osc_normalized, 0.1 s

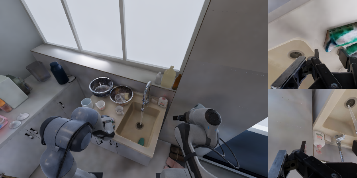R 343 -366 389, 47 0 -88, 0 100 0, 88. L 443 181 40, 41 -31 -86, 73 67 11, 45. Camera -74 -31 1133, 68 0 -73, 1 -100 0

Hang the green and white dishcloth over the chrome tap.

[0.000, 0.000, 0.000, 0.000, 0.000, 0.000, -1.00, -0.002, -0.001, -0.020, 0.000, 0.000, 0.000, 0.08]
